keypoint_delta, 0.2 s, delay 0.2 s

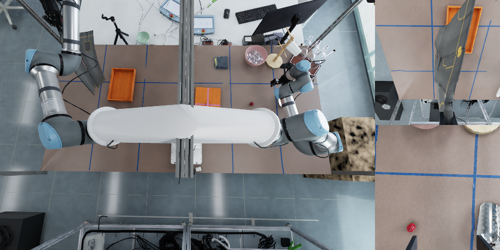R 683 1350 633, -9 100 3, 99 9 4, 87. L -757 928 792, -1 85 -53, 100 0 -2, 12. Camera 1576, -1 97 23, 100 1 0

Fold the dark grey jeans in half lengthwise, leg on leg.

R500500500504500500495500500 L500500500488500500512500500
